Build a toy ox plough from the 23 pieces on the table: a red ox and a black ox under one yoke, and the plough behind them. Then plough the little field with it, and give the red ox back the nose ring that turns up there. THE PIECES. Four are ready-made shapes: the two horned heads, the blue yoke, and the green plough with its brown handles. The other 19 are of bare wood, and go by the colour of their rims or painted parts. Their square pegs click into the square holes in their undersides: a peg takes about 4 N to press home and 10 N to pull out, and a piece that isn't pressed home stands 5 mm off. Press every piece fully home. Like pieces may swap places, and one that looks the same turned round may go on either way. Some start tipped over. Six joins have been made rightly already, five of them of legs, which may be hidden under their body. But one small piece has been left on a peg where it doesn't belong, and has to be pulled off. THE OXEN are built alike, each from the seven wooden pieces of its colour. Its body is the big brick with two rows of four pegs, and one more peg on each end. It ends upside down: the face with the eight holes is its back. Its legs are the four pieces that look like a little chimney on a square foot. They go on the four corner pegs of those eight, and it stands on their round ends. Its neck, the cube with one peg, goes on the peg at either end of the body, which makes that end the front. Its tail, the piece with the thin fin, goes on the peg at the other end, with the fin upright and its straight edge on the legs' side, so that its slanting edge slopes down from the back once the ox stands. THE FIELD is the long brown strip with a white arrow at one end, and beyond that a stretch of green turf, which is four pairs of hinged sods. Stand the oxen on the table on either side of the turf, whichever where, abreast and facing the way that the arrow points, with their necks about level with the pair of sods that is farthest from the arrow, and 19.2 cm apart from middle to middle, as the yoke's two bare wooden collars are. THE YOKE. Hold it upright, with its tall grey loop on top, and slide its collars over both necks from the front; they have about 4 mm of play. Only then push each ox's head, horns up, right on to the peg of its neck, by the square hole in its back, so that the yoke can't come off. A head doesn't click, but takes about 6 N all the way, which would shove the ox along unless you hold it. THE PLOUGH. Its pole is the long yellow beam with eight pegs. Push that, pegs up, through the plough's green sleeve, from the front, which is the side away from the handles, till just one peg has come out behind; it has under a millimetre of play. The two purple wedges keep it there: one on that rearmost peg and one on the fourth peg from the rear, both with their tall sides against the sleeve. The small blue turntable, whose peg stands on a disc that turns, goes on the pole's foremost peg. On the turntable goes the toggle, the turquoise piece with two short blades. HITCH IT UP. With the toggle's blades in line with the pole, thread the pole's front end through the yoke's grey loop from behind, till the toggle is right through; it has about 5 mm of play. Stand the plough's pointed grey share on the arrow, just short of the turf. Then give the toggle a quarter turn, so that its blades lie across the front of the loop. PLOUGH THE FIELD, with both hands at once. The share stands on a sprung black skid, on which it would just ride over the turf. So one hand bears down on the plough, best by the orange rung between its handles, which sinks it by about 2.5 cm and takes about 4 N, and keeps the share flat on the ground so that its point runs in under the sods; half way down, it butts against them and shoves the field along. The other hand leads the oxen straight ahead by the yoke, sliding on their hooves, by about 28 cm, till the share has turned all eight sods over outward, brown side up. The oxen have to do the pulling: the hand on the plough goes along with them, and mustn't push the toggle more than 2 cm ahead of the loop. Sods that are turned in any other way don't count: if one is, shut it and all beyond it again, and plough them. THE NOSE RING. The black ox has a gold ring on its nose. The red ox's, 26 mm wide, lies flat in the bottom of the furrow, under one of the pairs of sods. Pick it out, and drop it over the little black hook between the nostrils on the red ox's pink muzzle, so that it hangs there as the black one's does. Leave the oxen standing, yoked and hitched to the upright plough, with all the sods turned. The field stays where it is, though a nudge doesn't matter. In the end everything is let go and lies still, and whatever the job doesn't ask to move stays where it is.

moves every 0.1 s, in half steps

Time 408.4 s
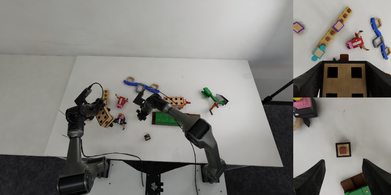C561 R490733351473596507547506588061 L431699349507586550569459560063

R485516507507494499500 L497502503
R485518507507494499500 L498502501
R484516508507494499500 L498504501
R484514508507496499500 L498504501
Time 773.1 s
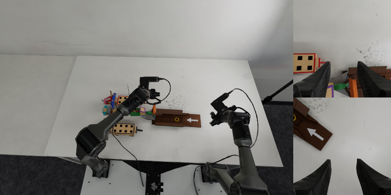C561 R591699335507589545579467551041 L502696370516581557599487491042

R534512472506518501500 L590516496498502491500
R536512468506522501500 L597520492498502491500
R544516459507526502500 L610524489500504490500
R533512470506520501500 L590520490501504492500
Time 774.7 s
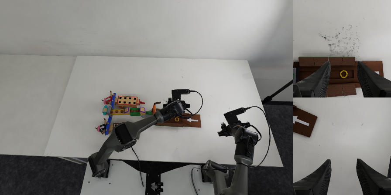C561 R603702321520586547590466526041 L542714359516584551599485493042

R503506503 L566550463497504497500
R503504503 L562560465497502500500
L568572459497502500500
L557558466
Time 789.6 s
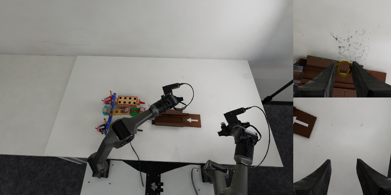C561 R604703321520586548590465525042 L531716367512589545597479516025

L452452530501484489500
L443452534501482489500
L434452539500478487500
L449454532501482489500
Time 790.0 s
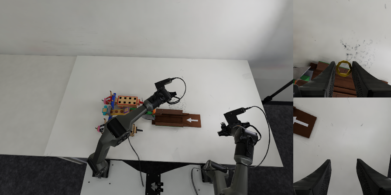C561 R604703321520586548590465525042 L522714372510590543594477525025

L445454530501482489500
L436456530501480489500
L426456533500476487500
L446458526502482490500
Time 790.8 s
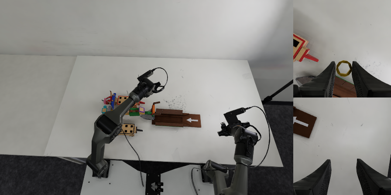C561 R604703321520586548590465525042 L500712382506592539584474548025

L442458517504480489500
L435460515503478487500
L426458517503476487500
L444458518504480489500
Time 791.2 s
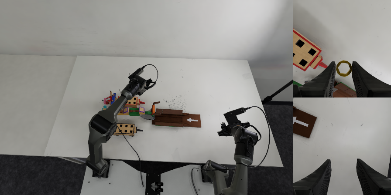C561 R604703321520586548590465525042 L489711385505593537577473558025

L442458515504480489500
L432460512504478489500
L424460509503474487500
L440462509504480489500
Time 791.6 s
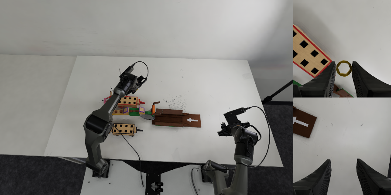C561 R604703321520586548590465525042 L478710387504593536568471567025

L440460506504478489500
L432460502504476489500
L420460501503472487500
L442462502505480491500
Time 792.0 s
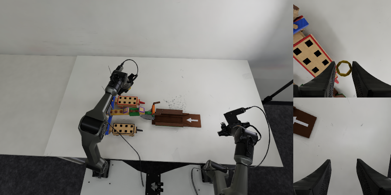C561 R604703321520586548590465525042 L466709388504594535557469576025

L441464497505480491500
L432464494504476489500
L427462493505474488500
L416462492505470488500
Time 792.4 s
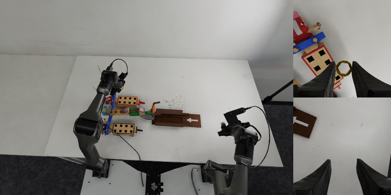C561 R604703321520586548590465525042 L456708387504594533547469583025

L414464488504468486500
L422464487505470488500
L422470484504470486500
L422474481504468486500
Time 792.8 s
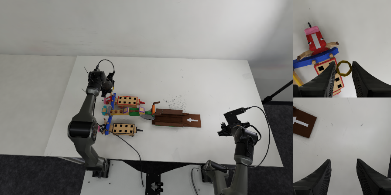C561 R604703321520586548590465525042 L440708385505595532527468591025

L429476481503472487500
L433490482501472489500
L435506481495472488500
L445508484497476490500
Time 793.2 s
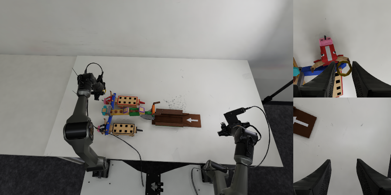C561 R604703321520586548590465525042 L428711381506596529510470595025

L459526488492480491500
L472540492489486493500
L479544497488490495500
L484532500492492496500
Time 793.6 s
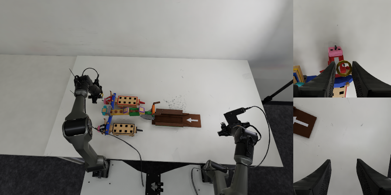C561 R604703321520586548590465525042 L423720379508598520501479598025

L490520503496494498500
L493514504
L495510507502496499500
L495506507
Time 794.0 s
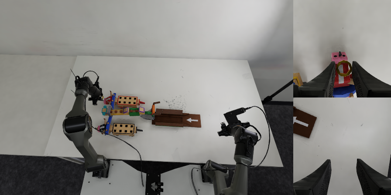C561 R604703321520586548590465525042 L422726378510598516499484599025

L496502508
L496498508504498502500
L496498508
L496498508503498500500
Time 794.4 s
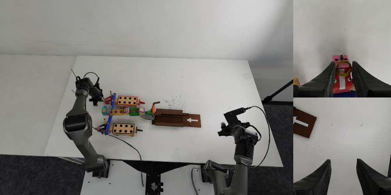C561 R604703321520586548590465525042 L422729378510598515498486599025

L496494508
L496490508
L498484510507500502500
L498482510507500502500
L498482510507500502500
L496482508507500502500
L496480508507500502500
L496480508507500502500
L498480510507500502500
L499480508507500502500
L499480508507500502500
L498480510507500502500
L498480510507500502500
L499480508507500502500
L492482509509500505500
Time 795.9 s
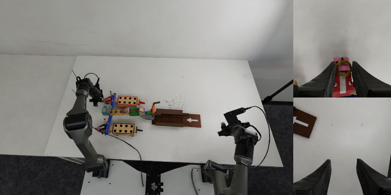C561 R604703321520586548590465525042 L421731378510599514498487599025

L488486510512498505500
L488484510512500505500
L488484510511500504500
L491484510511500504500
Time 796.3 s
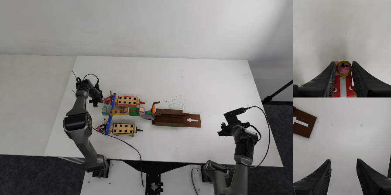C561 R604703321520586548590465525042 L420732378510598515497485599025

L493482511511500504500
L496480511510500502500
L496476511510502502500
L498474510508502504500
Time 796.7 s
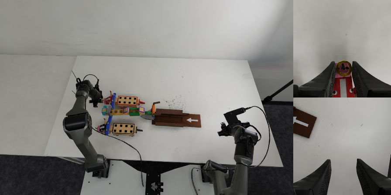C561 R604703321520586548590465525042 L420733378509598516497484599025

L498474510508500504500
L498476510508500504500
L498476510508500504500
L498474510508500504500
L498476510508500504500
L496476508508500504500
L496476508508500504500
L498476510508500504500
L498474510508500504500
L498474510508500504500
L495478509508502504500
L492482509510502502500
L492486512511502504500
L493490511508500504500
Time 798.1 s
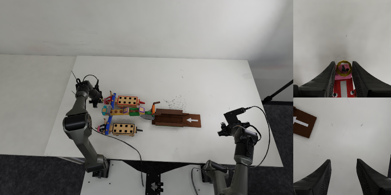C561 R604703321520586548590465525042 L419734378509598516498484599025

L495486509508500504500
L495482509508500504500
L496482508507500502500
L496480511507500502500
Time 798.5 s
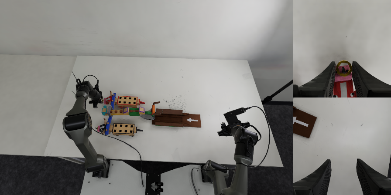C561 R604703321520586548590465525042 L419735378509598517497483599025

L498480510507502502500
L498480510507502502500
L498480510508500504500
L498480510507500502500
L496480511507500502500
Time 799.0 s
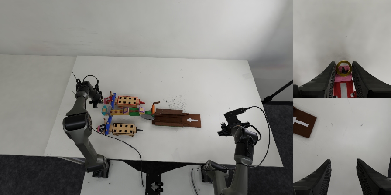C561 R604703321520586548590465525042 L419735378509598517498483599025

L498478510507500502500
L498478510507500502500
L498478510507500502500
L496478511507500502500
L498482510507500502500
L498488510507500502500
L498488510507500502500
L499486508505500503500
L501486507
L499486506
L498488507
L498486507
L498486507
L497486505
L497486505
L498488507
L498486507
L498486507
L497486505
L497486505
L498486507
L499490506
L500494503
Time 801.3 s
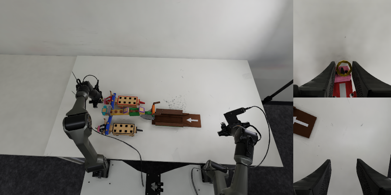C561 R604703321520586548590465525042 L419735379509598518498482598025

L500496503
L500498503503500500500
L501496504
L503498503
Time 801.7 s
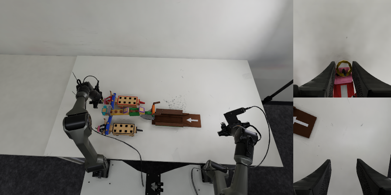C561 R604703321520586548590465525042 L419736378509598517497483598025

L503496503
L501494504
L502492506
L502490506
L499492506
L501492504
L501492504
L499490506
L501490504
L501490504
L501492504
L501490504
L499490506
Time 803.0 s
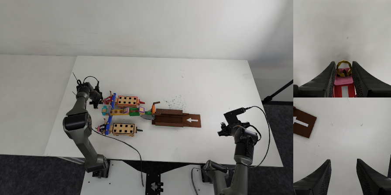C561 R604703321520586548590465525042 L419737378509598517497483598025

L501490504501500502530
L501490504501500502530
L501490504501500502517
L501490504
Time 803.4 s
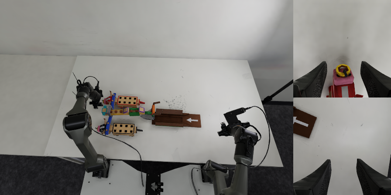C561 R604703321520586548590465525042 L419737378509598517497483598054

L499490506
L501490504
L501490504
L501490504
L501490504
L501490504
L501492504
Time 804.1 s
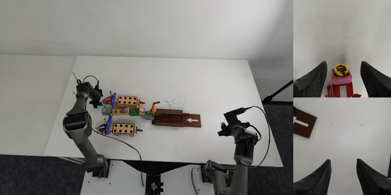C561 R604703321520586548590465525042 L419736379509598518496482598054

L501494502
hold
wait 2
L496476498503502500500
L492454499506502501500
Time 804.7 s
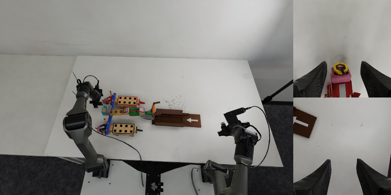C561 R604703321520586548590465525042 L420735379509598518497482598054

L492434494510502500500
L493424488513502497500
L502420467519502492500
L514420452524502485500
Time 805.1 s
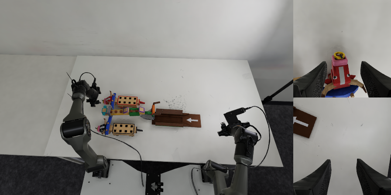C561 R604703321520586548590465525042 L420723376511596525498475597054

L527420436527504480500
L530422433529504479500
L532420432529504479500
L533420431529504479500
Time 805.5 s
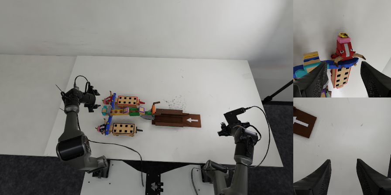C561 R604703321520586548590465525042 L424709365522589540495460592054

L524448454520504483500
L512474477511502491500
L505494493505500496500
hold
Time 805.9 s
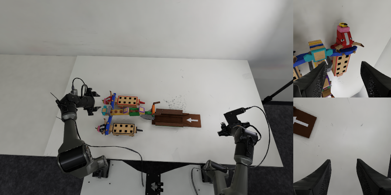C561 R604703321520586548590465525042 L427704360527586544494455589054

hold
hold
hold
hold
